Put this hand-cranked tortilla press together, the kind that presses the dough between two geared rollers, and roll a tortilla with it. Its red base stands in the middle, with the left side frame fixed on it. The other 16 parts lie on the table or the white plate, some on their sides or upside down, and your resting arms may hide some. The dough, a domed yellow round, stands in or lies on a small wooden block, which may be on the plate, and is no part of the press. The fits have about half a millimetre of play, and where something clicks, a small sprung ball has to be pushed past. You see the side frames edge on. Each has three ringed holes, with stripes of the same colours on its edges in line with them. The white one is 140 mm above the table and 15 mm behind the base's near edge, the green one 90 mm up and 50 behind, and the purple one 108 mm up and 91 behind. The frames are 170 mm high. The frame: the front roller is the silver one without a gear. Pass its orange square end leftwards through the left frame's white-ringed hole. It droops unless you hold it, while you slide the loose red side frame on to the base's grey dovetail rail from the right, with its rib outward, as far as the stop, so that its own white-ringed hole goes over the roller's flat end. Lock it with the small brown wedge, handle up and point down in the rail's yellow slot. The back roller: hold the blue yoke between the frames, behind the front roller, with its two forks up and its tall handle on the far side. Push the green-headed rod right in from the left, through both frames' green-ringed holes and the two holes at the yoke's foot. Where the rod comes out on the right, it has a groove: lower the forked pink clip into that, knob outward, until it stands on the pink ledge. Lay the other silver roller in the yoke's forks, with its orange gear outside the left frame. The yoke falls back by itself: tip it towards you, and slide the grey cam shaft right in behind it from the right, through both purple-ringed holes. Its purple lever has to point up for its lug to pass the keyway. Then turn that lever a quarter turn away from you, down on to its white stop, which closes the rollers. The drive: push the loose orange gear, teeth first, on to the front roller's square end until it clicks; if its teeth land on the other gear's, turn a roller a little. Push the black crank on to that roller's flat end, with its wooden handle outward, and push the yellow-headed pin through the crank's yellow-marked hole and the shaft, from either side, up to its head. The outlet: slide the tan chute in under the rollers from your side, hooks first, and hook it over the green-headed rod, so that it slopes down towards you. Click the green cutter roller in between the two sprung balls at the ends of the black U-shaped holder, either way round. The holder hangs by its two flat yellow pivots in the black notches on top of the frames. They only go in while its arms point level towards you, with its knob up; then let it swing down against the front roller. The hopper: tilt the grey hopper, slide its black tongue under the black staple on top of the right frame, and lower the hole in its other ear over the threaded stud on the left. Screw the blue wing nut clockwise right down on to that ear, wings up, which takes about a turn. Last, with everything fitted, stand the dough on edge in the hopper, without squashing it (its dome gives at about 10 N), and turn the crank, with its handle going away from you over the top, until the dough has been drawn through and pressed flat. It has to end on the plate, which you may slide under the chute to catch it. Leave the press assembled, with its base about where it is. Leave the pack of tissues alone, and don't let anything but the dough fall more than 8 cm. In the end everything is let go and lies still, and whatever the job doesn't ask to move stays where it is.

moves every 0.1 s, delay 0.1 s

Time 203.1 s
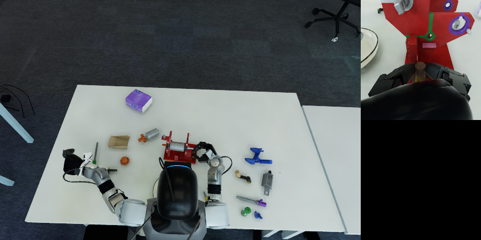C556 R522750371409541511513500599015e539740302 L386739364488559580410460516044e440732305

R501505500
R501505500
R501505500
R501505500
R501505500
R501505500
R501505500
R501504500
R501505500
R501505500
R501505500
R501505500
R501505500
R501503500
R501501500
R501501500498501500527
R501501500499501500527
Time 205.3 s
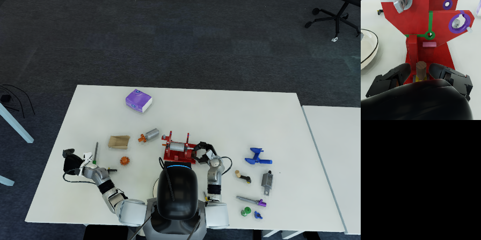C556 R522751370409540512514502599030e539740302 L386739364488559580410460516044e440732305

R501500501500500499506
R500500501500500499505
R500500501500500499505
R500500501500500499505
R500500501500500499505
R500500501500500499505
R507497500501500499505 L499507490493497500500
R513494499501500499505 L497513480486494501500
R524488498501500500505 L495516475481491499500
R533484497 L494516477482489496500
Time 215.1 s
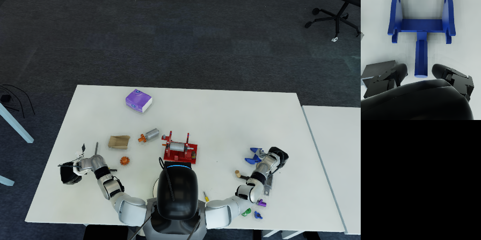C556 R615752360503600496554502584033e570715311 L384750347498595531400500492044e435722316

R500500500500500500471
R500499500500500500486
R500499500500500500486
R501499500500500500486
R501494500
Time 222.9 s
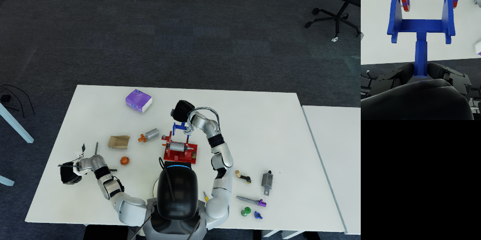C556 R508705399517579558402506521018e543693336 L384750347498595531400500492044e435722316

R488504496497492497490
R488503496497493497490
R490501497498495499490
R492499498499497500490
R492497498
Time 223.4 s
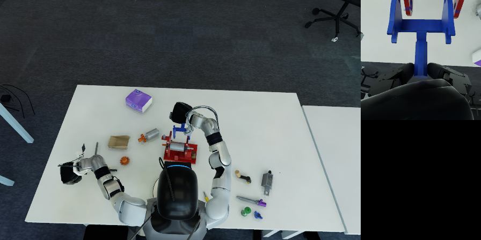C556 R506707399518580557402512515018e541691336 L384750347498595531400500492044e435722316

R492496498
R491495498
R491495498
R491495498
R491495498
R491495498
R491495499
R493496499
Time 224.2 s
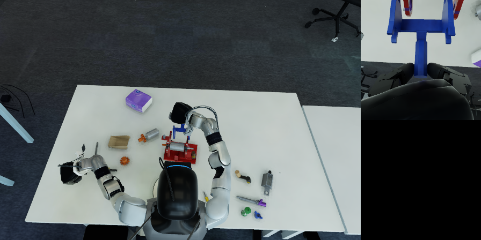C556 R505707398518580557402512514018e540690336 L384750347498595531400500492044e435722316

R496498499
R498499499
R497499499
R497499499
R498499499
R498499499
R498499499
R498499499
R498499499
R498499499
R498499499
R498499499
R498499500
hold
R498499500
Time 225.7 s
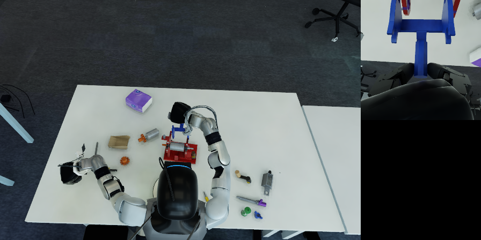C556 R505707398517580557402511514018e540690336 L384750347498595531400500492044e435722316

R498499499
R498499499
R498499499
R498499499
R498499499
R498499499
R498499500
hold
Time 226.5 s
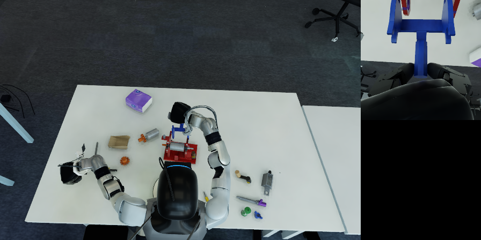C556 R505706398517580557402512513018e540690336 L384750347498595531400500492044e435722316

hold
R498499499
R498499499
R499498499
R499499500
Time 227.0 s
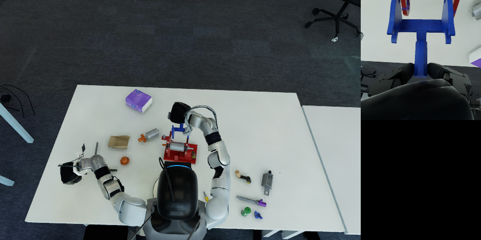C556 R505707398517580557402511513018e540690336 L384750347498595531400500492044e435722316

hold
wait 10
R499501499
R498503498501501501490
R496504497
R496505496502501500490
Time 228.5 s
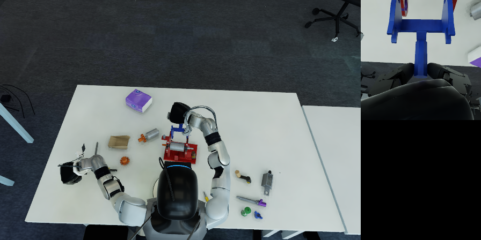C556 R503707398516580557401510513018e540691336 L384750347498595531400500492044e435722316

R499504498
R501505499
R502503501
R501503501
R500502501
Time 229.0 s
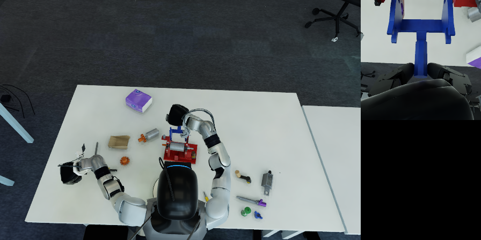C556 R502708397516580558401510514018e541694336 L384750347498595531400500492044e435722316

R499502501
R500504501500500500490
R502506501
R503507501501501500490
R504508501501501500490
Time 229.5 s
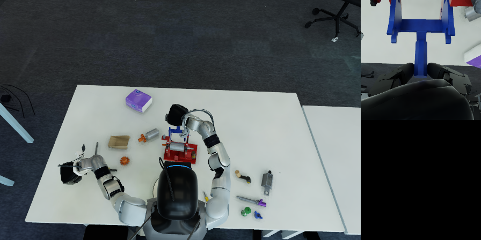C556 R501709397514580559401507514018e541695336 L384750347498595531400500492044e435722316

R506509500500501501490
R507510500500500503490
R507511499500500504490
R507512499500500503490
R505510499
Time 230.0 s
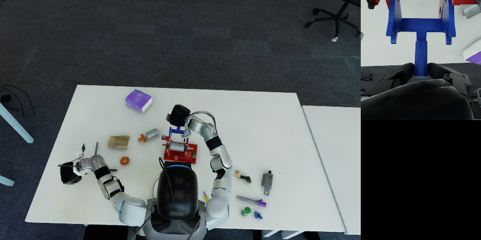C556 R503710398509579560401499515018e543697335 L384750347498595531400500492044e435722316

R503509498
R503508498
R503508498
R504508499
R504508499
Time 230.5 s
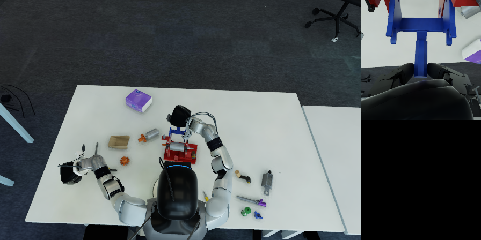C556 R503710397507579561401498514018e544698335 L384750347498595531400500492044e435722316

R504508499
R504508499
R504508499
R503507499
R502506499
R501505499
R500504499
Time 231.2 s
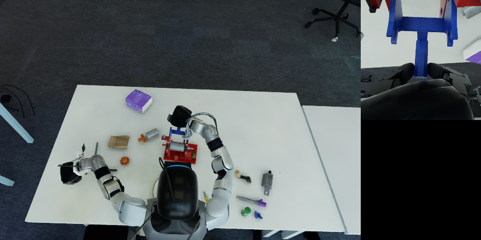C556 R504711397508579561401499515018e545699335 L384750347498595531400500492044e435722316

R500504499
R500504499
R500504499
R500504499
R500504499
R499503499
R499503499
R499502499
R499502499
R499502499
R498501499
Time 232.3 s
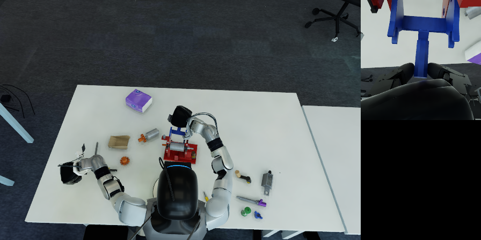C556 R504712398510579560401501515018e544698335 L384750347498595531400500492044e435722316

R499501499
R499501499
R498501499
R498501499
R498501499
R498499499501499497490
R498496499503498494490
R497494499505497491490
R496491499505497491490
R497490499505497491490
R498490500505497491490
R499492501504498494490
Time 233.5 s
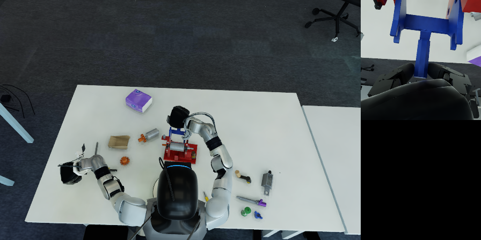C556 R503710397517574565401513511018e543696335 L384750347498595531400500492044e435722316

R499494501503499497490
R500497501
R500499501
R499499501
R498499502
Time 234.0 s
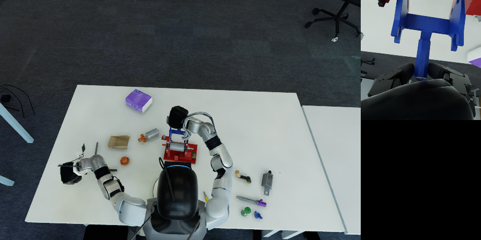C556 R503710397519573566402516510018e543695336 L384750347498595531400500492044e435722316

R497499502
R496499501
R496499501501500502490
R497500500501500503490
R497501500501500503490
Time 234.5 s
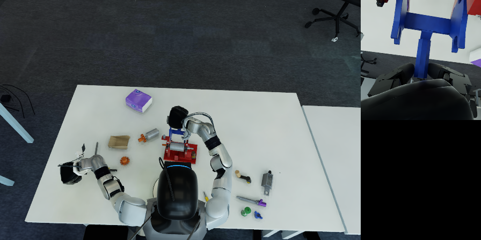C556 R503711398520572566402517512019e543696335 L384750347498595531400500492044e435722316

R496502499501499503490
R497502499502498505490
R498503498502498506490
R498503498502498507490
R498503497501497507490
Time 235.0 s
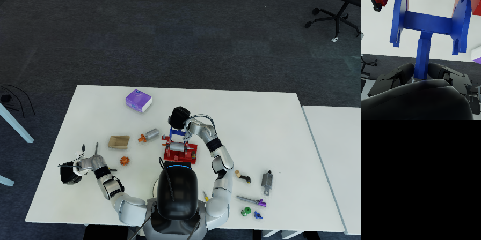C556 R505712398518572567402511514019e545699335 L384750347498595531400500492044e435722316

R496501497501497505490
R494500497500497503490
R494498497500497502490
R494499497500497502490
R493498497500497502490
R493498497500497502490
R493498497500497502490
R493498497500497502490
R494498497500497502490
R494498497500497502490
R493498497500497502490
R493498497500497502490
R493498497500497502490
R495498498500498501490
R498497500
R499495501500499501490
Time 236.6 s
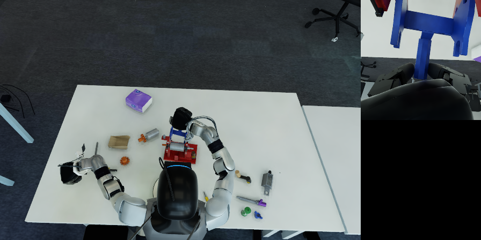C556 R506713398516572567401508514019e546700334 L384750347498595531400500492044e435722316

R499494502500500501490
R500491504
R501489506
R500489505
R500489505503500502490
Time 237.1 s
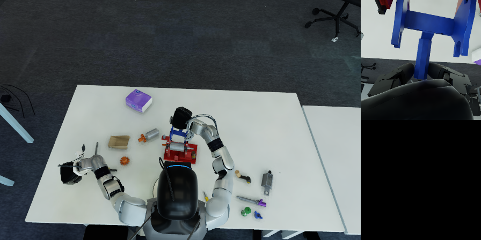C556 R507714398517575565401511513019e545699335 L384750347498595531400500492044e435722316

R499487504504500503490
R498486504504501503490
R498486504504501503490
R498486504504501503490
R499486504504501503490
R499486504504501503490
R498486504504501503490
R499486504504501503490
R499486504504501503490
R498486504504501503490
R499486504504501503490
R499486504505501503490
R499485504505501503490
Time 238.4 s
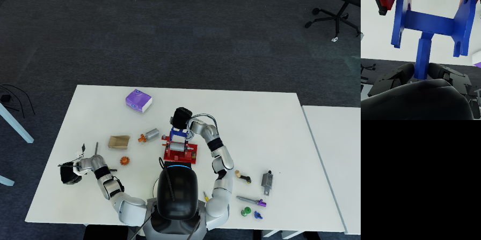C556 R507714399517575564401511513019e545698335 L384750347498595531400500492044e435722316

R499489503503500502490
R499492502
R500495501501500501490
R500497500500500501490
R500497500
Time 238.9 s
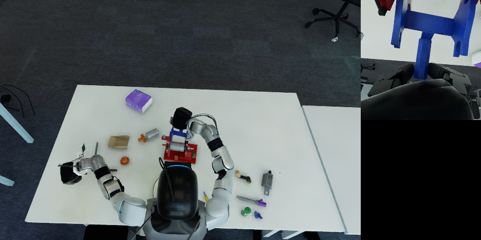C556 R507715398517575564401512512019e545698335 L384750347498595531400500492044e435722316

R500496501
R500496501
R499496501501499501490
R497496502501497501490
R496496502501495501490
R495496502501494501490
R495495503501494501490
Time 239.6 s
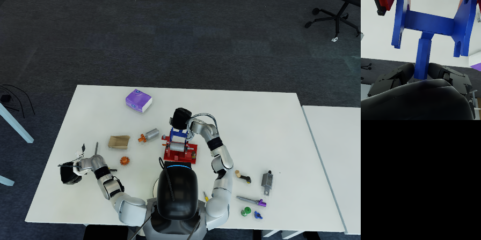C556 R506715398513576564401512507019e544697335 L384750347498595531400500492044e435722316

R495495503502494501490
R497495503502497501490
R497493502502498501490
R498493502
R498493502
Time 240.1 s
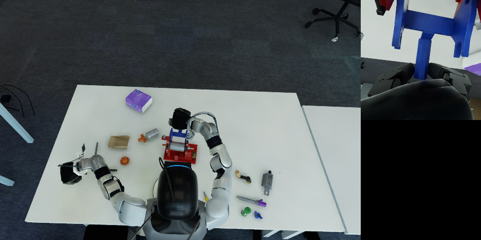C556 R505716399510576564401512502019e542696336 L384750347498595531400500492044e435722316

R498493502503500501490
R498492502503500501490
R498492502503500501490
R498493502502500502490
R498493502502500502490
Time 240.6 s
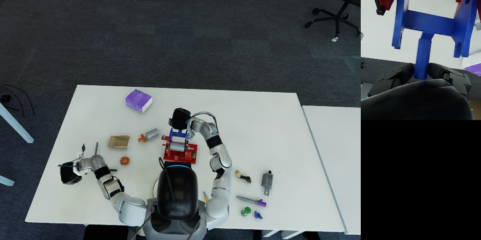C556 R505716399510576564401512502019e542696336 L384750347498595531400500492044e435722316

R498493502502500502490
R499493502503500502490
R499493502503500502490
R498493502
R499493502
R499493502
R498493500504498503490
R498493498506496504490
R498493496507495505490
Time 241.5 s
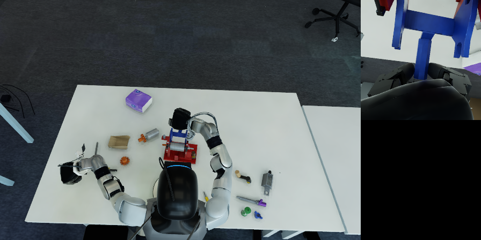C556 R505716398508574566401511500019e543697335 L384750347498595531400500492044e435722316

R498494495507495505490
R498495497505497504490
R499495499504499503490
R501492503503501502490
R501488504504501502490
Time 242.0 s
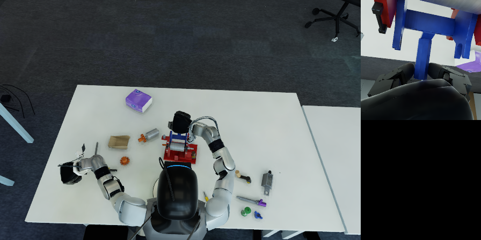C556 R503717396502573568400508495019e546700334 L384750347498595531400500492044e435722316

R502489504504501502490
R502488504504501503490
R502488504504501503490
R502489504503502502490
R502489504504502502490
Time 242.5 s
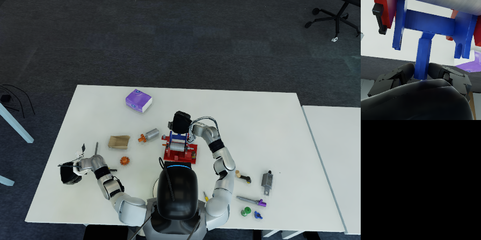C556 R503717396502573569400508494018e546700334 L384750347498595531400500492044e435722316

R502489505504502502490
R502488505504502502490
R502489505503502503490
R502489504503501503490
R502489504503501503490
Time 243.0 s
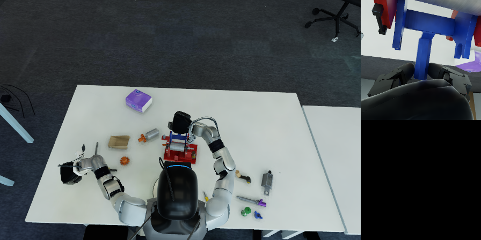C556 R503717396502573569400508495018e547700334 L384750347498595531400500492044e435722316

R502489505503502502490
R502488505504502502490
R502489505504502502490
R502488505504502502490
R502488505504502503490
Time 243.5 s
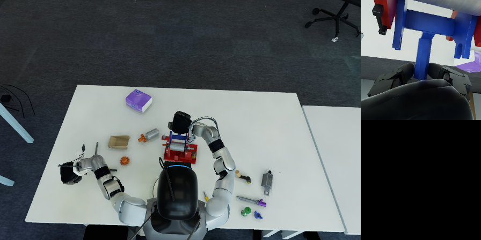C556 R503717396502573569400508495018e546700334 L384750347498595531400500492044e435722316

R502488505504502503490
R501488504504502503490
R502488504504502503490
R502488505504502503490
R502488505503501502490
R502488505503502502490
R502489505503502502490
R502488505504502502490
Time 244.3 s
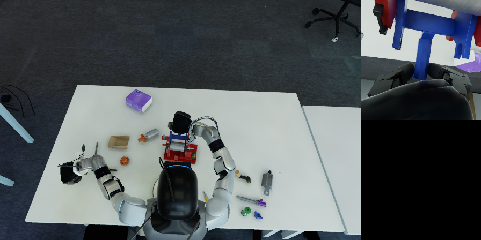C556 R503717396502573568400508494018e546700334 L384750347498595531400500492044e435722316

R502489505504502502490
R502488505504502502490 L510500506
R501488504504502503490 L521500511
R501488504504502503490 L528500515
R501488505504502503490 L528501515
R502488505504502502490 L518501510
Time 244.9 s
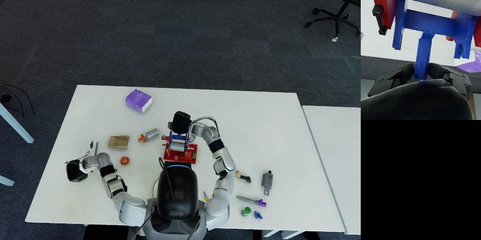C556 R503717396502573569401508495018e546700334 L392751352499595531400501492044e439723318

R502489505504502502490 L513505509499500502500
R502488505504502503490 L511509509e518504510
R502488505504501503490 L511511508e519504511
R502488505504501503490 L506509503499500502500
R502488505503502503490 L501507502
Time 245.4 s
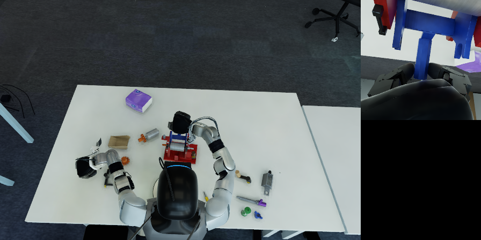C556 R503717396502573569401508494018e546700334 L397755355498595531400500492044e445725321

R502489505503502502490 L501507503
R502489505503502502490 L502509504
R502489505504502502490 L503507503
R502488505504502502490 L503508504
R502488505504502502490 L502507504
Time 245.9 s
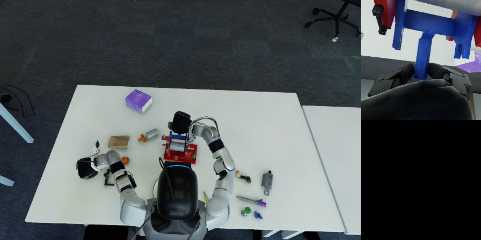C556 R503717396502573569401508494018e546700334 L397757355495595530400498491044e446725322

R502488505504502503490 L503509505
R502488505504502503490 L503507504
R502488505504502502490 L504505503
R502488504504502502490 L503502503
R502488505504502503490 L503501503
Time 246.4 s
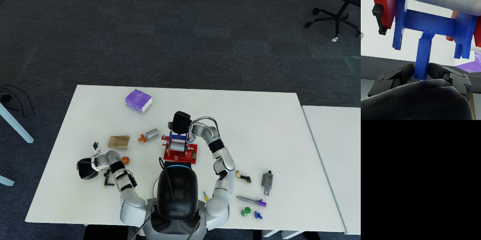C556 R503717396502573569401509494018e546700334 L397759356496595530400498491044e447725323

R502488505504502503490 L502501503
R502488505503502503490 L502500503
R502488505503502503490 L503500503
R502488505504502503490 L503500503
R502488505504502502490 L502500503
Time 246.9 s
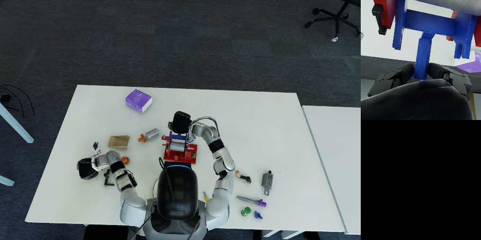C556 R503717396502573569400508495018e546700334 L397759356496595530400498491044e447725323

R502488504504502502490 L502500503
R502488505504502502490 L503500503
R502488505504502503490 L503500503
R502488505504501503490 L502500503
R502488505503501503490 L502500503
R502489505503502503490 L503500503
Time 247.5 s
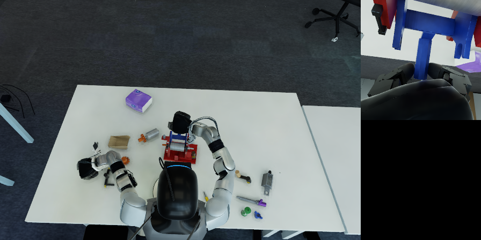C556 R503717396502573569401508494018e546700334 L397759356496595530400498491044e447724323

R502489505503502502490 L503500503
R502488505504502502490 L502500503
R502488504504502502490 L502500503
R502488504504502502490 L503500503
R502488504504502502490 L503500503
R502488505504502503490 L503500503
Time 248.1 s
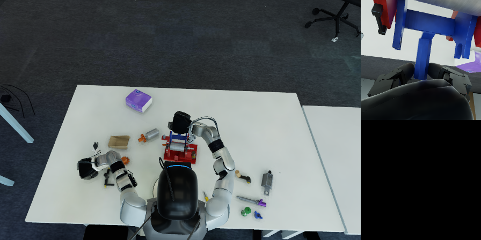C556 R503717396503573569401509494018e546700334 L397759356496595530400498491044e447724323

R502488505503502503490 L502500503
R502489505503502503490 L502500503
R503489505503502503490 L502500502
R502488504504502503490 L502500502
R502488504504502503490 L502500502
R502488505504502503490 L502500502
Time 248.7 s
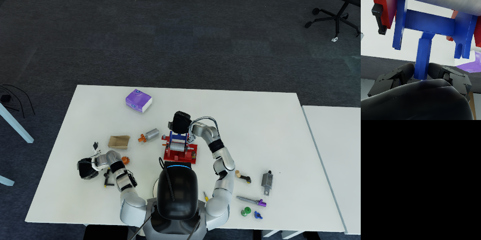C556 R503717396503573569401509495018e546700334 L397759356496595530400499492044e447724323

R502488505503502503490 L502500502
R502488505503502503490 L502500502
R502488505503502503490 L502500502
R502488505504501503490 L501500502
R502488505504501503490
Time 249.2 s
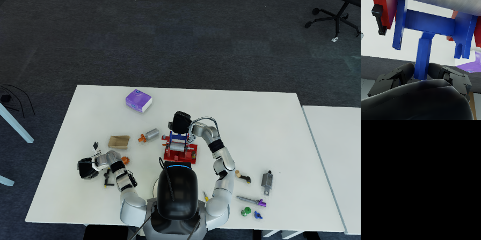C556 R503717396502573569400508495018e546700334 L398759356496595530400498492044e447724323

R502488504504502502490
R502488505504502502490
R502488505504502502490
R502488505503502503490
R502488505503502503490
